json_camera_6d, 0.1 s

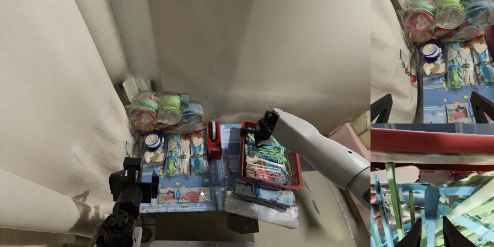R 362 102 914, 1 57 82, 18 -81 56, 23. L -145 155 576, -3 -35 94, 99 9 7, 88. Base. Camera 889, -2 -56 -83
{"right": {"position": [0.362, 0.102, 0.914], "rotation": [-0.984, -0.139, 0.113, 0.179, -0.812, 0.556], "gripper": 0.023}, "left": {"position": [-0.145, 0.155, 0.576], "rotation": [0.104, -0.934, -0.341, 0.994, 0.087, 0.066], "gripper": 0.088}, "base": [0.000, 0.000, 0.000]}

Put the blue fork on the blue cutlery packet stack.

{"right": {"position": [0.361, 0.104, 0.915], "rotation": [-0.984, -0.139, 0.112, 0.179, -0.809, 0.560], "gripper": 0.000}, "left": {"position": [-0.145, 0.155, 0.576], "rotation": [0.104, -0.934, -0.342, 0.994, 0.087, 0.066], "gripper": 0.088}, "base": [0.000, 0.000, -0.001]}
